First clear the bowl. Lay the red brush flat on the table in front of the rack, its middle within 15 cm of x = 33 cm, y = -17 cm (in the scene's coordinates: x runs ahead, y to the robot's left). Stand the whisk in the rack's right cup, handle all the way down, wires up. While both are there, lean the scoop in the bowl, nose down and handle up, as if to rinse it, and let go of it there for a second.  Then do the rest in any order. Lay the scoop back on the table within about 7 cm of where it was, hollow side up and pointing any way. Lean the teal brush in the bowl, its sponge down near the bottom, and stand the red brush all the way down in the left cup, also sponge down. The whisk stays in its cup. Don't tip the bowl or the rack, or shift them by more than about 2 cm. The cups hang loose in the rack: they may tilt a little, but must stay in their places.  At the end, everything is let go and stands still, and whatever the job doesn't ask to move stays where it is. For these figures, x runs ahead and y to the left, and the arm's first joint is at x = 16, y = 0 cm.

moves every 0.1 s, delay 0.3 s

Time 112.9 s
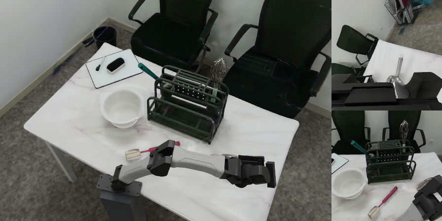C554 R581784394553551568519571432054

R422467561530471507500
R420465563528472504500
R422464558524473498500
R424466552520475492500
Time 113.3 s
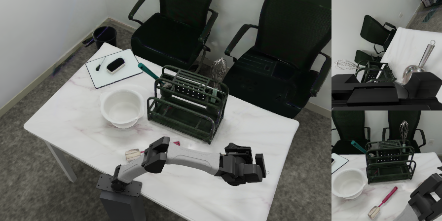C554 R562776407531532590529587459051

R427469546515477482500
R428474543512479475500
R435481539510480466500
R444485536509482460500
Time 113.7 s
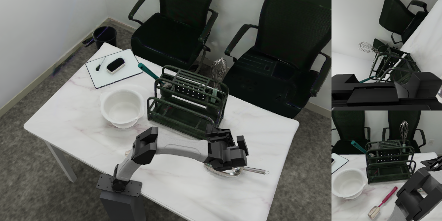C554 R536765425506511599544589488051

R455492533508483456500
R461498531508484456500
R466501531508486456500
R468504531509487456500
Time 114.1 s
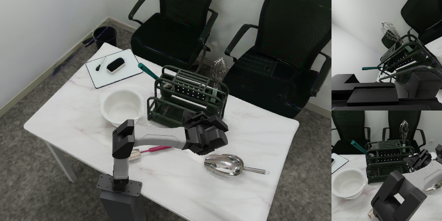C554 R518759435491505600570571503051

R470505532509488456500
R475503533510490455500
R480503534511493455500
R482505534511495456500
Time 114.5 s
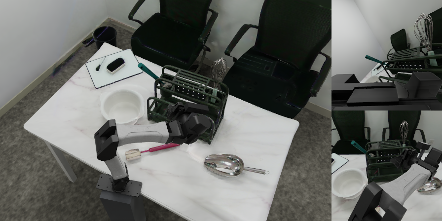C554 R505758444477503597591536521051

R484505534513497457500
R485503534514499458500
R487504530514501462500
R490502527514502466500
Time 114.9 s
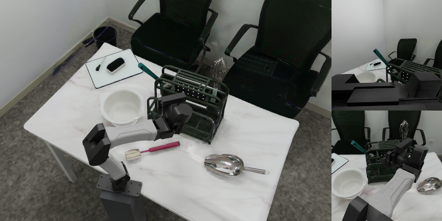C554 R494757455466503594593487534051

R495501522512503473500
R498503518510503479500
R501504512507504486500
R503506507504503492500
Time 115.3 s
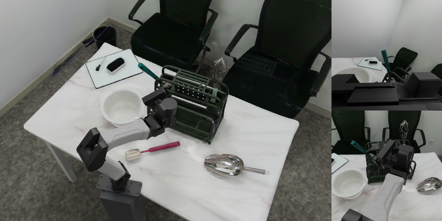C554 R489756462464502593584457533051

R503507504502503496500
R502507503501502498500
R501509503
R501510503
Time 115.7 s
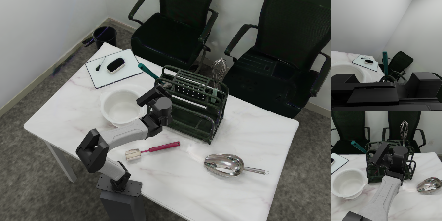C554 R489755464465500594578445529051

R500509503
R500506502
R501503502
R501503501
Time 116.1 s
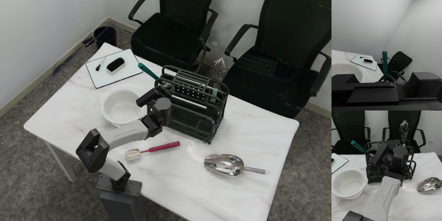C554 R489756465466500594579445528051

R500502501
R500503501
R500503500
R501503500
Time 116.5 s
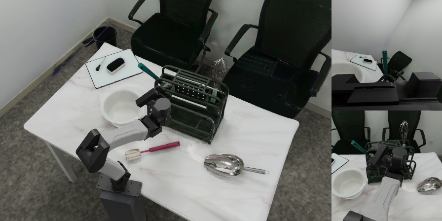C554 R489756465467500594578444528051

R500503500
R501502500
hold
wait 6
R495498510502498500509
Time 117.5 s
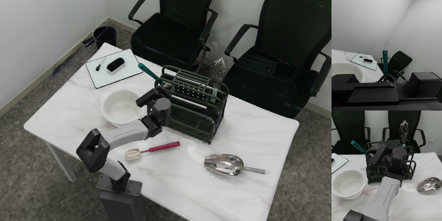C554 R489757465467500594579445528051

R491497520504497501509
R483494535507494502505
R479490544509494503500
R479486547511496504500
R482480546512498504500
R487474540511501502500
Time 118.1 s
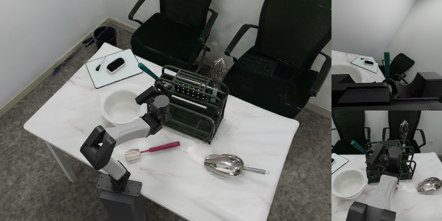C554 R484759474459497591577445533061

R492469534510502500500
R495467527509503499500
R497472523507503499500
R499480515504503500500
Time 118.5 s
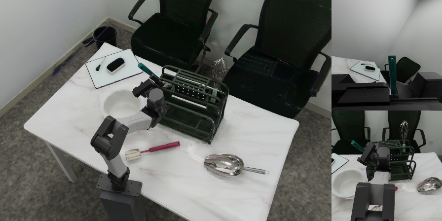C554 R477760487455491589578447534061

R501485510503503501500
R503487506502502500500
R502488505
R501488504
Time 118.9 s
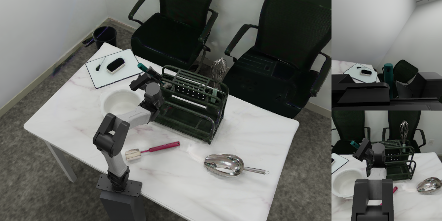C554 R475756492456487589578445530061

R501489504
R501492504501501501460
R500497502500501501460
R500501501499500502460
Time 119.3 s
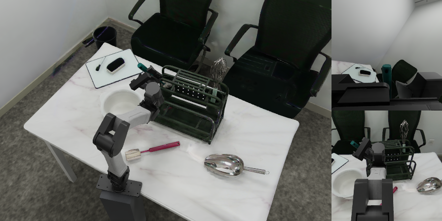C554 R476753493457486589577443528054

R500503500498500501475
R500503500498500501481
R500502500499500501482
R500502500499500501482
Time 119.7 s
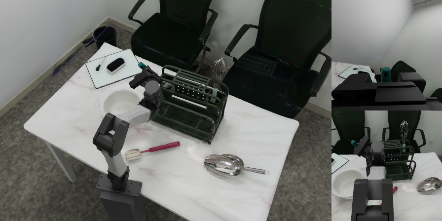C554 R476752493458485589578443527019

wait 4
R507493502498500506490
R515485504496500512490
R524477506494499518490
R530473505493499522490
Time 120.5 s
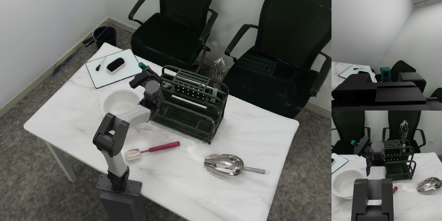C554 R476752493458486590578445528019

R532472503492499524490
R530474501491498525490
R529475501491497525490
R529477502490496526490
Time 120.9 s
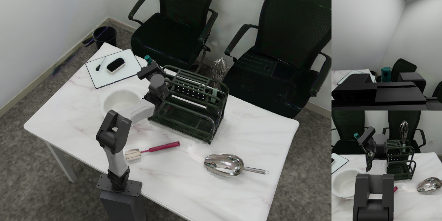C554 R485744497463482591588463529019

R526477502491496524490
R522477502491495521490
R512469499494495514490
R504461496495496508490
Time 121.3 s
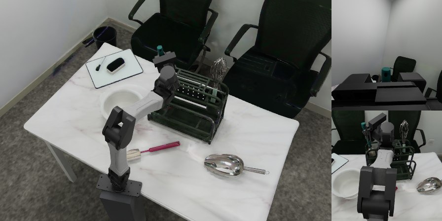C554 R496734500468480593595487529019

R499451494496496504490
R498444493497497502490
R499447494497497502490
R501457495495498503490
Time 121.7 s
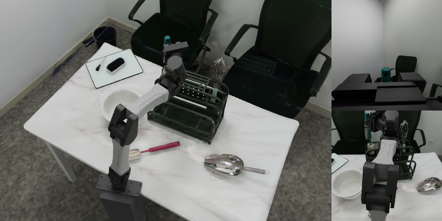C554 R499719501469479593595498531019

R502474500493498506490
R503488505492498508490
R498501514490498515490
R495507521489500520490
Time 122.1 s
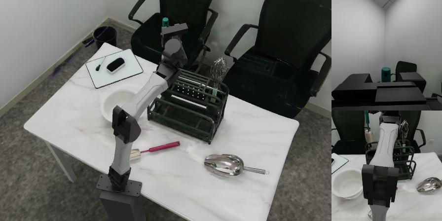C554 R497696499468476592595494532019

R488516526486501525490
R484522528483502527490
R482537526478504527490
R482551524473507526490
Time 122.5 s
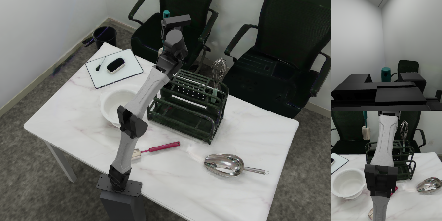C554 R494695505471480594593515532019

R480569519467509523490
R478579514464510519490
R478586507463512512490
R479591500463513506490
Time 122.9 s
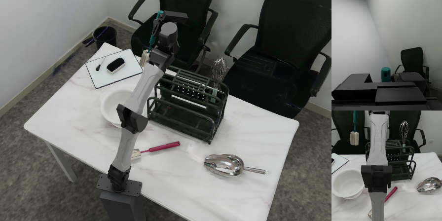C554 R486706511476495597588541524019

R479589490465513500490
R478573479470513493490
R482546472480511488490
R486527472487510485490
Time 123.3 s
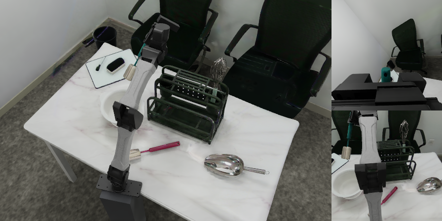C554 R475741515485538591582557490019

R494512477494508486490
R499506482497506487490
R503499489500504490490
R505493493503502492490
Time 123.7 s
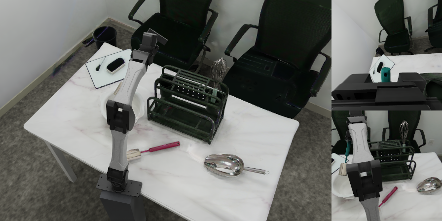C554 R468755509494556583584547474019

R504487496505500494490
R503485496506499495490
R502483497506499495490
R501482497506499495490
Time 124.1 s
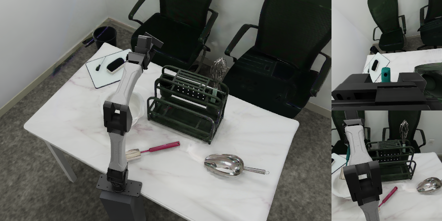C554 R468759506500561580585542468019

R501482499507499496490
R501486501506499497490
R501493503504499498490
R501500504
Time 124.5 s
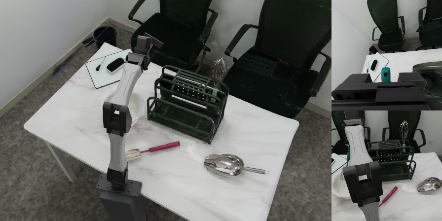C554 R469757505501559581586540470019

R500505503
R500506502
R500505501
R500504501
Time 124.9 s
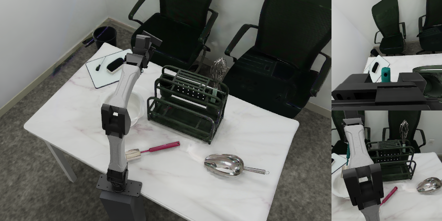C554 R469754505502555584588539472019

R499505501
R500504501
R500504501
R500504501
R500504501
R496514498498500499490
R493525494497500497490
R486541488496500494490
R483540483499500490490
R484529484505500488490
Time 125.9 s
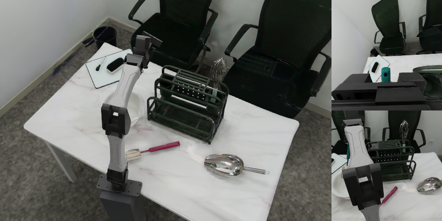C554 R468760505502558582588539471019

R489518490510500487490
R497510499513501489490
R502508505513502491490
R505503508512502494490
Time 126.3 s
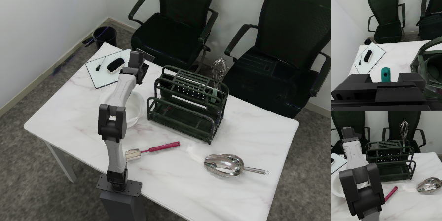C554 R460782497503567574591529470019

R505500508510501496490
R503490507508500497490
R502487504507500497490
R502487502505500498490
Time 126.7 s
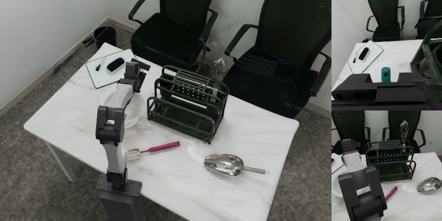C554 R460791497508562578592526470019

R502488501504500498490
R502488500504500498532
R501488500504500498532
R501489500504500498529
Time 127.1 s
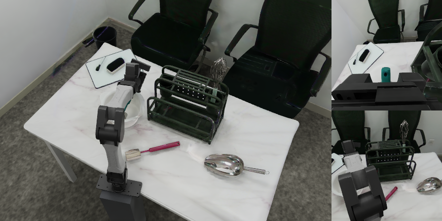C554 R460791498508560579592526471019

R501491500503501499507
R500495500
hold
R499503499
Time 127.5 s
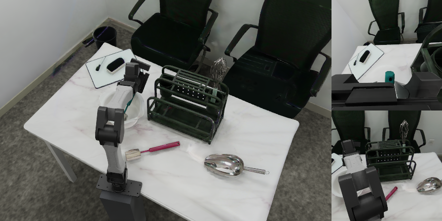C554 R461788498509557581592526472050

R499503498
R499502499
R499502499
R500502499
R500502499
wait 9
R499492489
R497483479
R494475469496499501500
R492469466493499502500
R490475463484499505500
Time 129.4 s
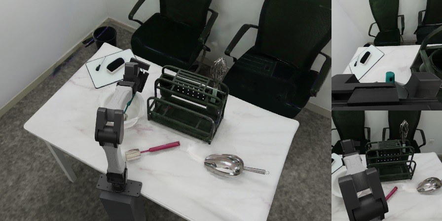C554 R461787496509557581592525472050

R488480462476499508500
R489486452468501511500
R490498442461502514500
R496515425453505517500
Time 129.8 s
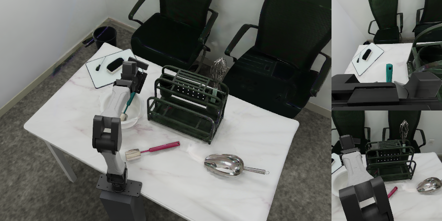C554 R459776487509564576592524469050

R500524411448507519500
R509526403451512519500
R512521403458515518500
R514522411468518517500
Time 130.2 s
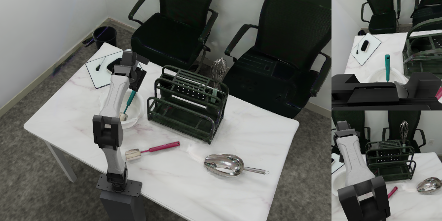C554 R459772472505585552588521458050

R514525419477520516500
R515532429488524512500
R517534441498528508500
R520543458506530503500
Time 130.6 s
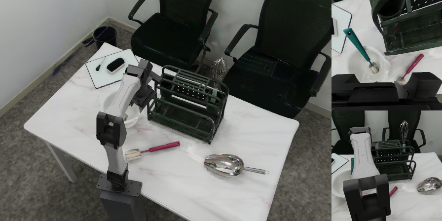C554 R467781445499599516575512435050

R526550476512531498500
R529551492514526495500
R531547502514522493500
R529535511514516492500
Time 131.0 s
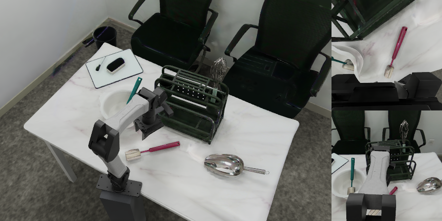C554 R471795421495600508550509414050

R526525514513512491500
R521511516512507492500
R517502516511504494500
R514498515509503496500
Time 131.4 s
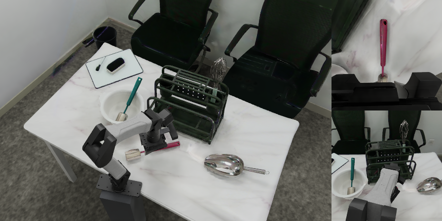C554 R475810416500599512532511406050

R510498512507502498500
R507498511506502499500
R506498509506501499500
R505498508505501499500
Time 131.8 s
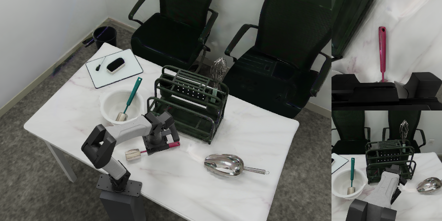C554 R478811418505599516531514406050

R503498506503501500500
R501499503
R501499502
hold
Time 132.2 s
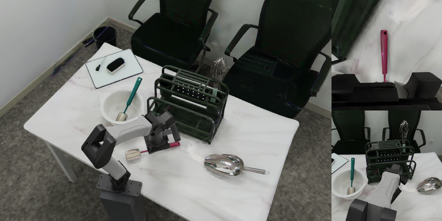C554 R479811420506598520530518406050

hold
hold
R512503504
R522507509
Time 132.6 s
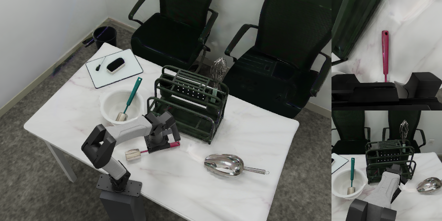C554 R479811420505598521529518406050

R533514515
R539518519
R532522517501498498500
R523525515502497498500
R513523511502496498500
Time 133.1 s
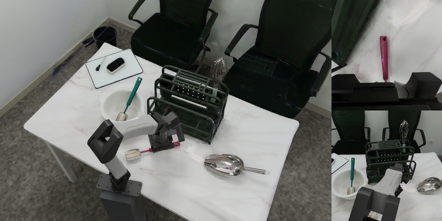C554 R487816424504598519525517405050

R508523508501496498500
R503517504500496499500
R498514500499497500500
R496510497498497501500
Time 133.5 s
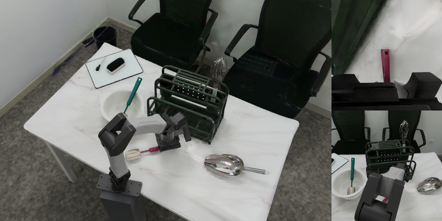C554 R492820427506598521525519405050

R494509496498497502500
R494509496498497502500
R493509495497497502500
R494508495497497502460
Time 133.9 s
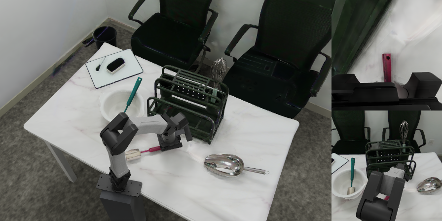C554 R494822428508597523526520405050

R496505497498498502460
R498502499499498501465
R499501499499499500482
R499501499499499500483
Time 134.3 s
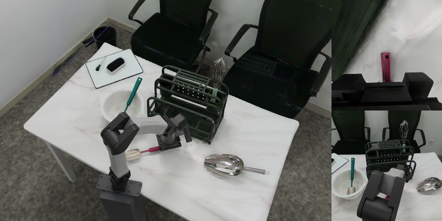C554 R492824428505598521527519406018

R499501499499499500483
hold
hold
hold
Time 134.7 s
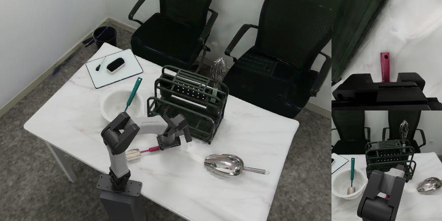C554 R492824427505598521528519406018

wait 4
R499491498499501500490
R499482498499502500490
R500467494495509500490
R500452491492516499490
R504437490489522494490
R505427489486526489490
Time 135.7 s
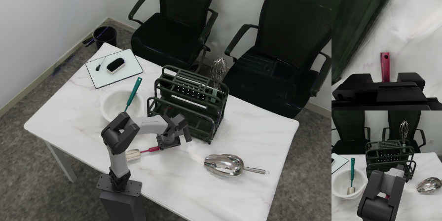C554 R491823427503598519528517406018

R503423490484523485490
R502423490482520482490
R501423494483512477490
R502422497483507473490
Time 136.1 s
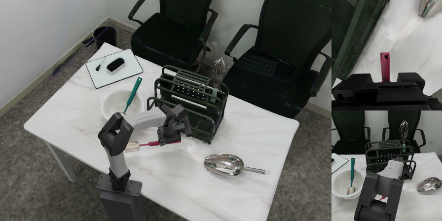C554 R494806427514599506513505401018

R504425504486498471490
R507429509487493470490
R508440515487486472490
R509446520487482474490
